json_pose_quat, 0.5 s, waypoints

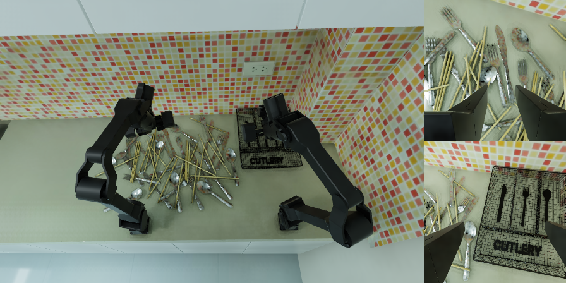R 273 -189 240, 63 12 -77, 16 -99 -2, 86. L 338 227 165, 35 0 -94, 22 -97 8, 29. Camera -192 -15 896, 54 1 -84, -2 -100 -3
{"right": {"position": [0.273, -0.189, 0.240], "rotation": [0.035, -0.938, -0.074, -0.336], "gripper": 0.086}, "left": {"position": [0.338, 0.227, 0.165], "rotation": [0.022, 0.977, 0.115, 0.178], "gripper": 0.029}}

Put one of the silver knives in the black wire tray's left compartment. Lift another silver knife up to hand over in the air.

{"right": {"position": [0.186, -0.099, 0.180], "rotation": [0.051, -0.963, -0.138, -0.228], "gripper": 0.041}, "left": {"position": [0.329, 0.186, 0.080], "rotation": [-0.007, 0.978, 0.210, 0.002], "gripper": 0.037}}
